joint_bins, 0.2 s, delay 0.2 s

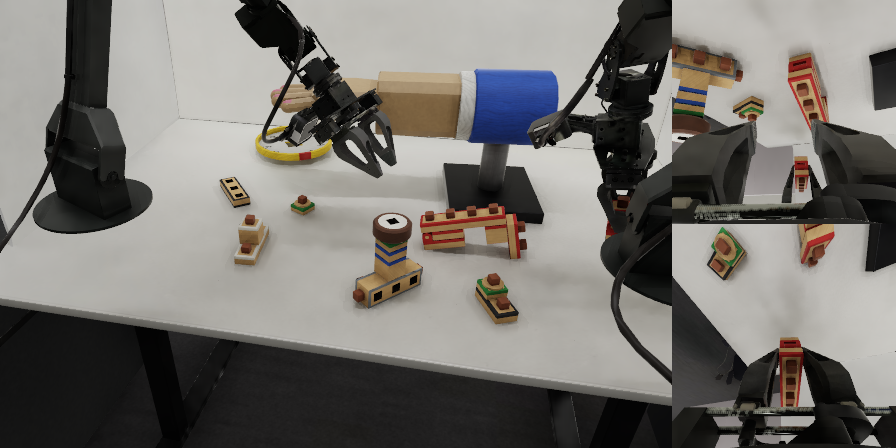R joints 3 -11 54 -14 49 -61, 214 -314 129, -2 -17 -99, 96 -26 3, 31. L joints -24 17 27 -55 55 -59, 285 12 142, -21 -64 -74, 94 -33 2, 41. Camera -451 -73 476, 84 17 -52, 20 -98 0

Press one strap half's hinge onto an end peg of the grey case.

128 128 128 128 128 128 0 119 134 134 130 132 147 154
